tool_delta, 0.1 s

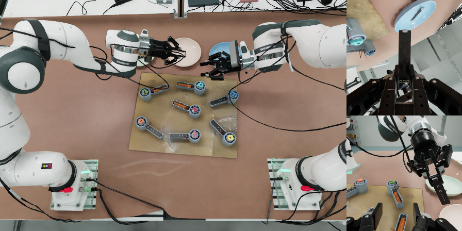R 115 851 532, -95 30 -1, 0 2 100, 54. L 24 844 616, 92 40 6, 14 -46 88, 20. Camera 1037, -3 94 34, 100 3 0

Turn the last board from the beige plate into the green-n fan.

R514525538498512499501 L463465477502485454480
